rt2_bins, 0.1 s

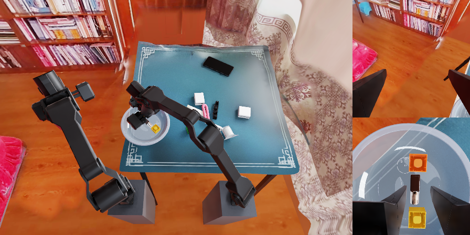R 346 170 65, 21 21 -95, 71 -70 0, 34. L 294 435 284, 62 44 -65, 56 -83 -2, 86. Camera -146 33 920, 50 0 -87, 1 -100 1

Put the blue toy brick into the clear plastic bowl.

0 124 110 133 128 129 117 134 128 128 128 128 128 128 0
